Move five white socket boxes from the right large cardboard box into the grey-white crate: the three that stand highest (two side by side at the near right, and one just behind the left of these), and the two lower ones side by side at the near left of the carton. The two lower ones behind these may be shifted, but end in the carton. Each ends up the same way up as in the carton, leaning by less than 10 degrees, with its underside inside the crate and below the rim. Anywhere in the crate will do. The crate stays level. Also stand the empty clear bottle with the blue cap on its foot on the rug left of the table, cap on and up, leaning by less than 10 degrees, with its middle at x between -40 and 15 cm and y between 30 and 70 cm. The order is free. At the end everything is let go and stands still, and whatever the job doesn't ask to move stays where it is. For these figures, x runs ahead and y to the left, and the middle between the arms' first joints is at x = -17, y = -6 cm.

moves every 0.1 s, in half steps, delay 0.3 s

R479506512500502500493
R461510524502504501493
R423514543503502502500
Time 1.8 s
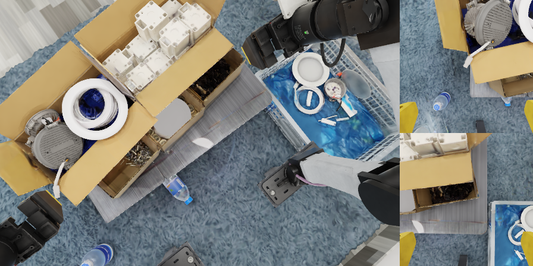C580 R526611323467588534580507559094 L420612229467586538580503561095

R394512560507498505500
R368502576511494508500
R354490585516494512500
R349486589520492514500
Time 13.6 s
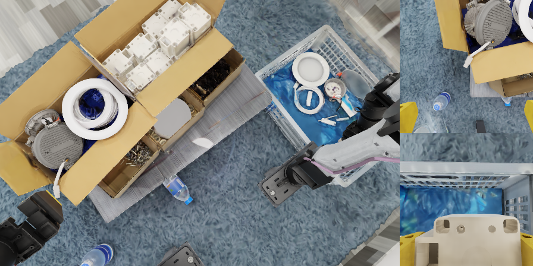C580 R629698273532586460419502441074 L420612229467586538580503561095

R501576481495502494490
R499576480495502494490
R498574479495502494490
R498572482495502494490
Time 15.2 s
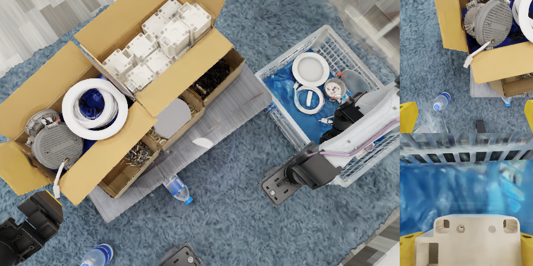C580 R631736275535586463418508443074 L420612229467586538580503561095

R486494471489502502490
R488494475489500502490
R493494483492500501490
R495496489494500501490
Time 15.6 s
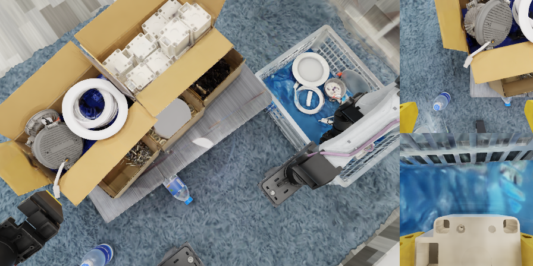C580 R631736274535586462418508443074 L420612229467586538580503561095

hold
hold
hold
R500500503500500500515
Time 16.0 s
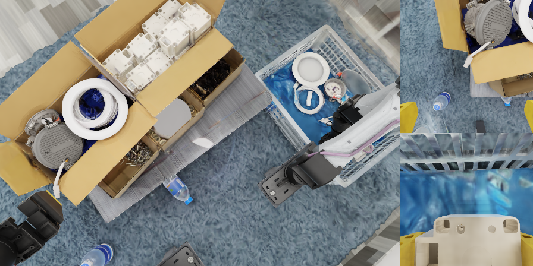C580 R629735271534585459418505443074 L420612229467586538580503561095

R500500503500500500515
R500500503501500498513
R502500504
R502500504
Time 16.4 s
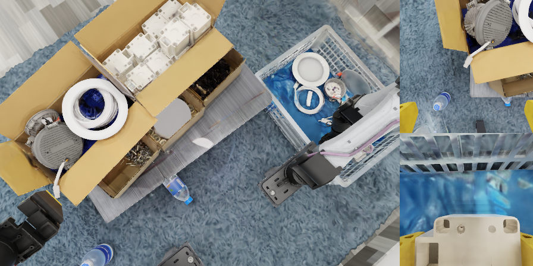C580 R629735271534584458418505443074 L420612229467586538580503561095

R502500504
R502500504
R502500504
R502500504
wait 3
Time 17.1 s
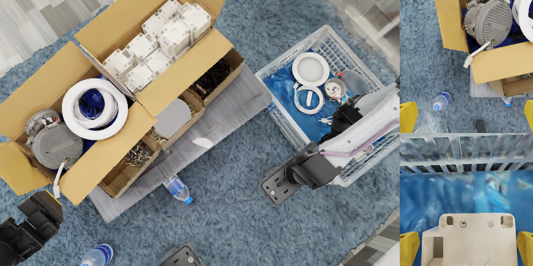C580 R629735271534584458418505443087 L420612229467586538580503561095

hold
hold
R502488501
R500474503
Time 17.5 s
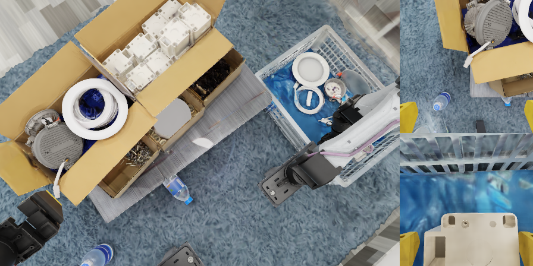C580 R630735271535584458418505443087 L420612229467586538580503561095

R502450504
R505428506
R505406506503500500500
R502396504500500500500
R487378522499490502500
R471364541497480505500
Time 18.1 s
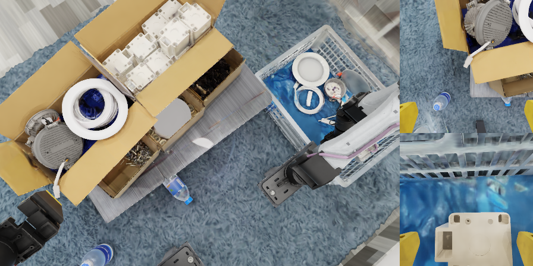C580 R630728272536584459418507443087 L420612229467586538580503561095

R446358560491462509500
R430360568488452511500
R420366571484440513500
R416370570480432511500
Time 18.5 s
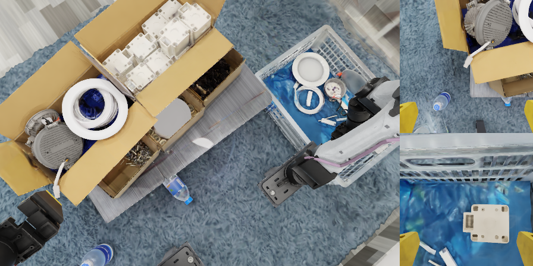C580 R631708279542584465422513438087 L420612229467586538580503561095

R407372569479422509500
R404374567477416508500
R403380564478410507500
R406386561479408505500
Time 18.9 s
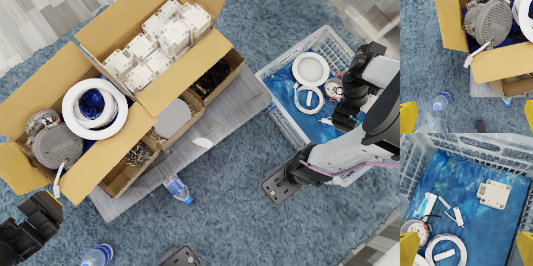C580 R621687297550584480447511416087 L420612229467586538580503561095

R405396558480406503500
R404404557482404502500
R402410556484402501500
R399414556488402504500
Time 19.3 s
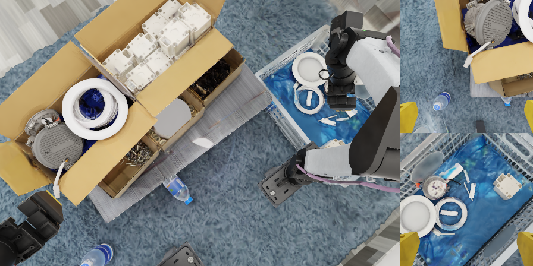C580 R608671312554584498485507401087 L420612229467586538580503561095

R395418558489402505500
R390422559491400506500
R385426558494398505500
R380428555495398507500
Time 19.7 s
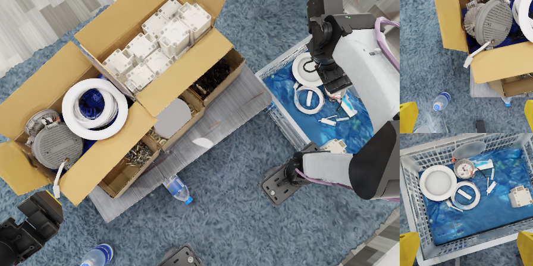C580 R589655327549584521539500408087 L420612229467586538580503561095

R376428554497396508500
R370426555499396509500
R363430555499396509500
R357438553499394509500
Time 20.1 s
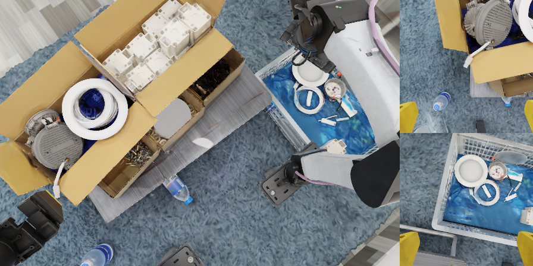C580 R570646338534586538577497437087 L420612229467586538580503561095

R349446550497394508500
R344448544499394509500
R334448544500394510500
R327450540501394508500
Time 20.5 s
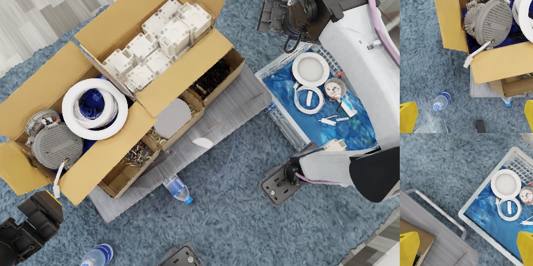C580 R548636348511587548598499480087 L420612229467586538580503561095

R323458536501400508500
R320468530501408508500
R334486520499422509500
R348498510497432508500
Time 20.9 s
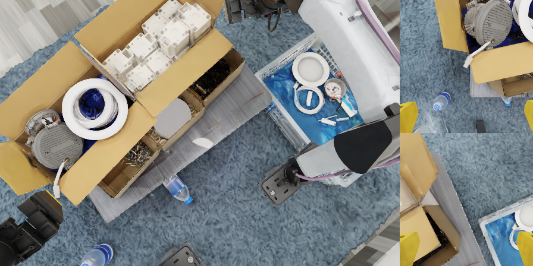C580 R525630354489588547597501522087 L420612229467586538580503561095

R380518503497450508500
R401528501497464508500
R432530499499478509500
R448522505502484511500
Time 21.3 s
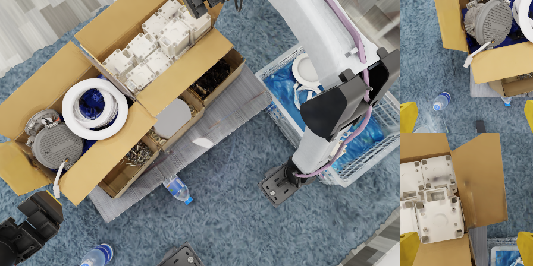C580 R496629359471588537580501560087 L420612229467586538580503561095

R461504507505488513500
R468498507504490512500
R469490505505490513500
R469488505505492513500
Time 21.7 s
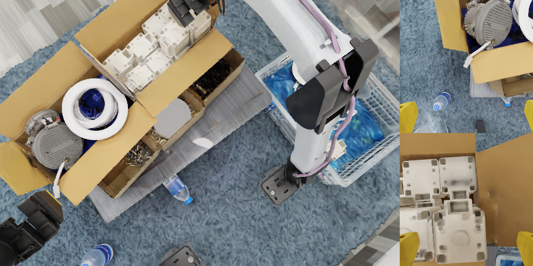C580 R489635357469590532575502566087 L420612229467586538580503561095

R470488504504492512500
R473486503504492512500
R477488501503492510500
R482490502503494507500
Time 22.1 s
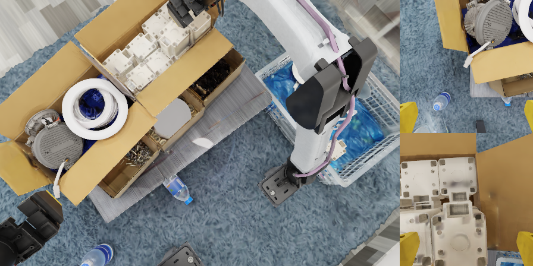C580 R488637358469589532575502567087 L420612229467586538580503561095

R489492502502496504500
R494494501
R498494503
R500496503
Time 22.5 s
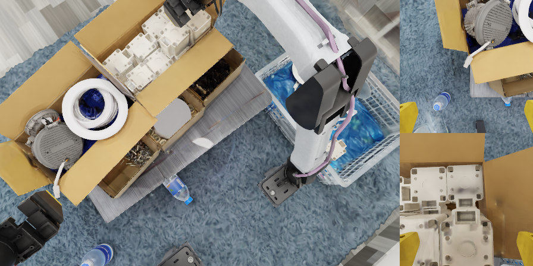C580 R485636358464588532572504569087 L420612229467586538580503561095

hold
hold
R502504501
R502504501
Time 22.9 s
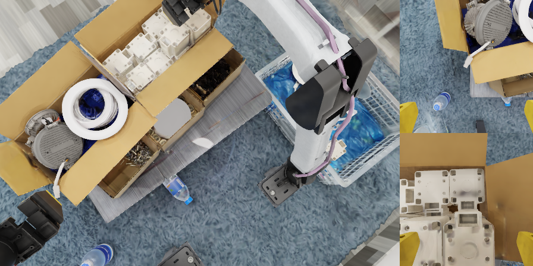C580 R484634358463587532572505570087 L420612229467586538580503561095

R502504501
R503504500
hold
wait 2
R495516507497500498460
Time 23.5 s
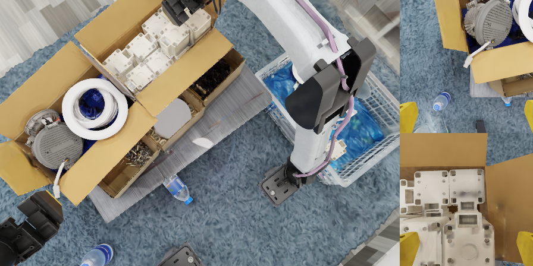C580 R484635358463587532572505570087 L420612229467586538580503561095

R488530514493498495460
R483540517491498491478
R482546515488498489500
R489538509489498492500
R492528504492498494500
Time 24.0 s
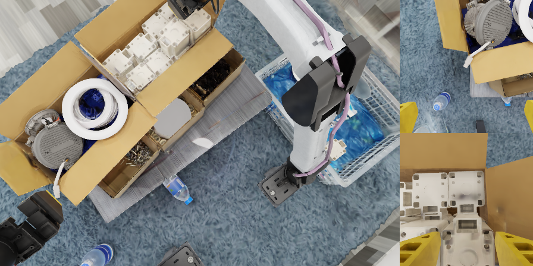C580 R483636359463587532572505570048 L420612229467586538580503561095

R500520497495498497500
R501516496
R501510496
R502510494
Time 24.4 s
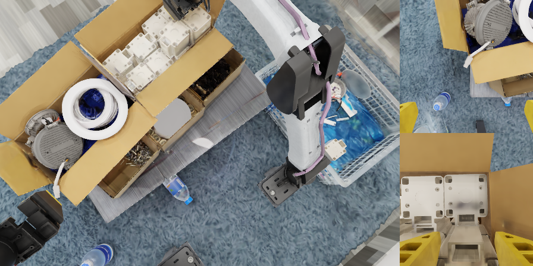C580 R480643363466590527571505570048 L420612229467586538580503561095

R501508496
R501508496
R501506496
R501506496
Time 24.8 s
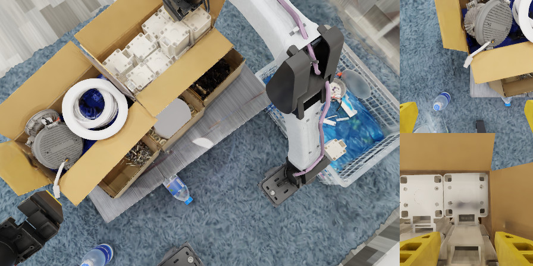C580 R480644363467590527571505570048 L420612229467586538580503561095

R502506494
R502504494
R502500494
R505496493
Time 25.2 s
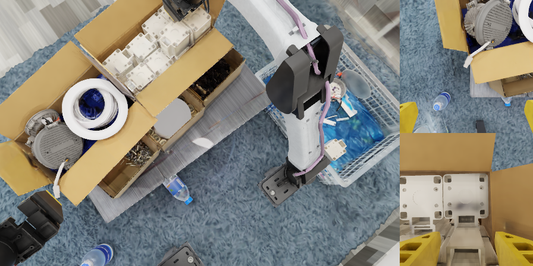C580 R480645363467590527571505570048 L420612229467586538580503561095

R503496492
R505496493
R505496493
R505496493498500499460
R505498493498500499460
R505498496500502497469
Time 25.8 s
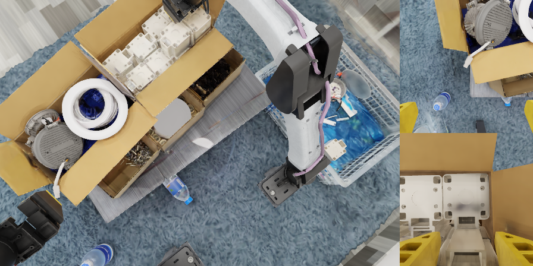C580 R480646363467590527571505570048 L420612229467586538580503561095

R503498495500500497469
R505498496500500497469
R505498496
R504496498
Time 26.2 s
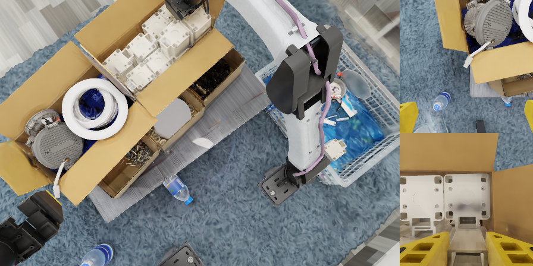C580 R480646363466590527571506571032 L420612229467586538580503561095

R502496497
R502496497
R502496497
R502498497
R502498497
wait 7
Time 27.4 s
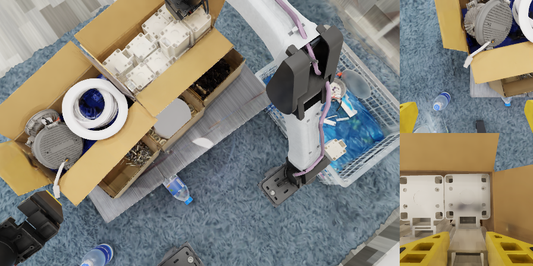C580 R479645362466590527570505571032 L420612229467586538580503561095

hold
R499488504502502501490
R497472508504502505490
R498442506509502509490
R498418506515502513490
R514390500517508514490
R524364500522514518490
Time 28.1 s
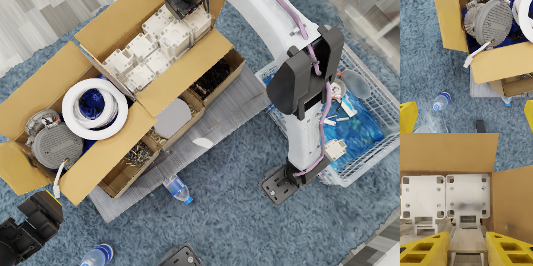C580 R480643362466590527570505571032 L420612229467586538580503561095

R561362494522526518490
R598380483517536514490
R630426482512546511490
R639464493509552509490
